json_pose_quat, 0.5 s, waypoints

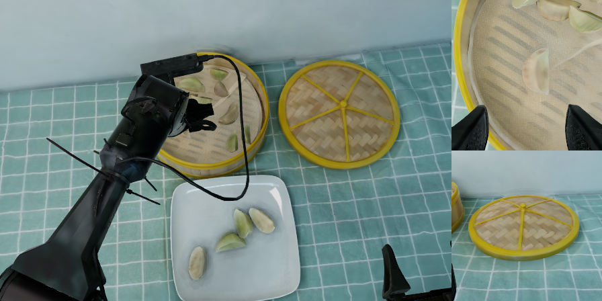R 181 -295 168, 97 -2 -22, -2 -100 -1, 99. L 464 59 128, 33 2 -95, 8 -100 1, 48. Camera 149 8 773, 36 -5 -93, -14 -99 0
{"right": {"position": [0.181, -0.295, 0.168], "rotation": [0.002, 0.782, -0.011, 0.623], "gripper": 0.099}, "left": {"position": [0.464, 0.059, 0.128], "rotation": [0.001, -0.985, -0.042, -0.165], "gripper": 0.048}}

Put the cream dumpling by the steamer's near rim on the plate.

{"left": {"position": [0.468, 0.050, 0.124], "rotation": [0.003, -0.985, -0.045, -0.164], "gripper": 0.047}}
